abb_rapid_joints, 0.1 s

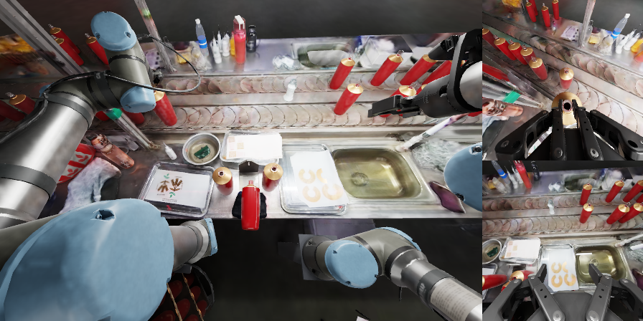R joints -74 -54 -110 -79 84 14, 368 -370 429, 49 0 -87, 0 -100 0, 87. L joints -72 -86 -106 -45 100 -14, 579 400 341, 47 33 -82, 57 -82 0, 23. Camera 48 2 766, 45 4 -89, 4 -100 -3
T_ROB_R: MoveAbsJ [-73.9,-53.5,-110.2,-79.2,83.7,14.0], vmax, fine, tool0;
T_ROB_R: g_MoveTo 87.4;
T_ROB_L: MoveAbsJ [-71.9,-86.0,-106.5,-45.2,100.3,-14.4], vmax, fine, tool0;
T_ROB_L: g_MoveTo 23.5;

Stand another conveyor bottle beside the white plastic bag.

T_ROB_R: g_MoveTo 87.5;
T_ROB_L: MoveAbsJ [-67.8,-79.8,-107.7,-49.8,98.2,-10.9], vmax, fine, tool0;
T_ROB_L: g_MoveTo 0.1;
